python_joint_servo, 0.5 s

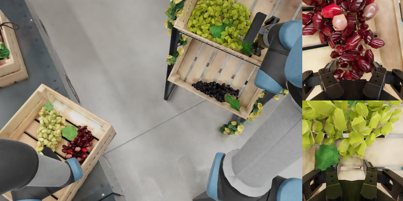R joints -232 -74 134 -187 -81 -85, 470 -569 854, 49 -37 -79, 44 -68 59, 45. L joints -180 -32 118 -169 -106 70, 454 316 504, -12 -27 -95, -92 -33 21, 66. Camera 168 49 1566, 35 -19 -92, -49 -87 0
right.servo_j([-4.046, -1.287, 2.332, -3.256, -1.415, -1.488])
right.gripper.move(0.045)
left.servo_j([-3.143, -0.556, 2.064, -2.952, -1.845, 1.218])
left.gripper.move(0.066)

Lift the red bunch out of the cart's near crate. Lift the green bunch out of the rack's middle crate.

right.servo_j([-4.021, -1.273, 2.311, -3.252, -1.430, -1.468])
left.gripper.move(0.026)
